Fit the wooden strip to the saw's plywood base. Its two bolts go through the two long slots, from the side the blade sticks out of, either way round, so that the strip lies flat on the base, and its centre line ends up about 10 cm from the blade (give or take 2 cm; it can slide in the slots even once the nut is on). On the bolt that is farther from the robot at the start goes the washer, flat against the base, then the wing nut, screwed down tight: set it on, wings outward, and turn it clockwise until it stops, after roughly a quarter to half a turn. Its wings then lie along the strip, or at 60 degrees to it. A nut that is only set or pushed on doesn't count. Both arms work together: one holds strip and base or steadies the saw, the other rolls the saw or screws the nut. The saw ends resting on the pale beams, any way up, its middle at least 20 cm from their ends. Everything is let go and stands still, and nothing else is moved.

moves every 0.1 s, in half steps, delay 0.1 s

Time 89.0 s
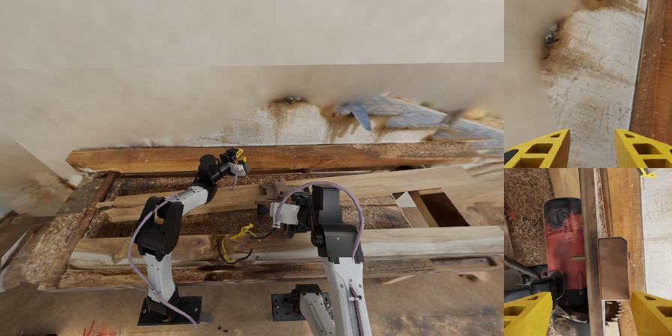C551 R535650325469568566508432573055 L495663396568502573528592471031

R536472505514506479500
R535474509514508479500
R531478514512508483500
R525486513509508485500
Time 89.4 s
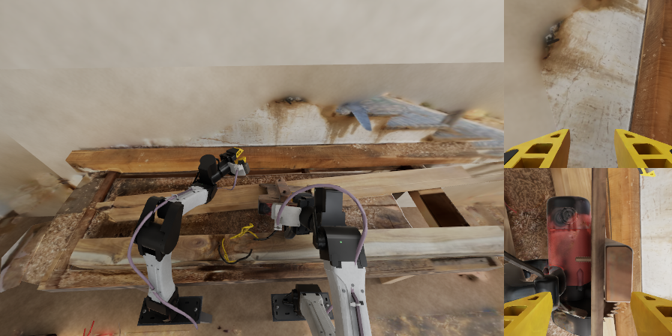C551 R536648324471568568505430572055 L495663396568502573528592471031

R520496510504508489500
R514500505501506494500
R508500504
R502498503
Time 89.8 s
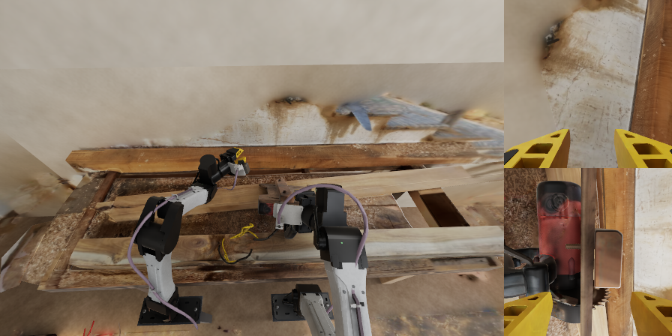C551 R539647325477567570503428570055 L495663396568502573528592471031

hold
hold
hold
hold
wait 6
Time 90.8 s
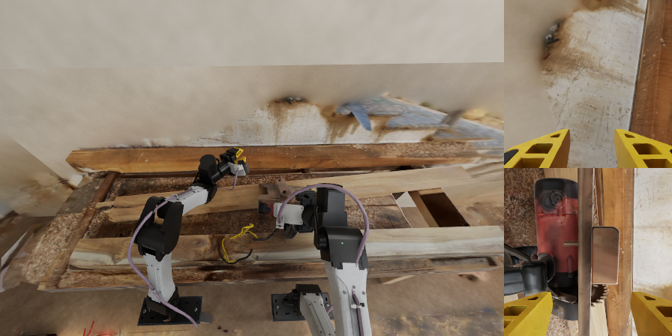C551 R539647325478567571503428569055 L495663396568502573528592471031

hold
hold
hold
hold
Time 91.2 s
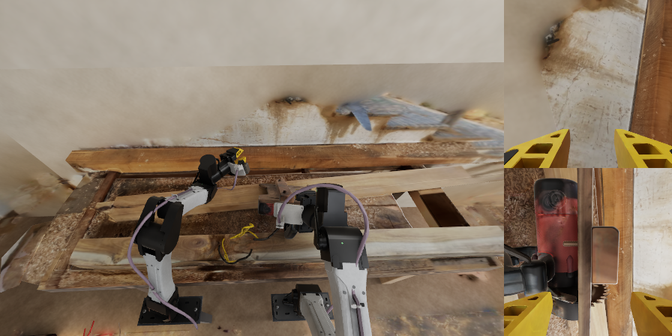C551 R539647325478567571504428569055 L495663396568502573528592471031

done
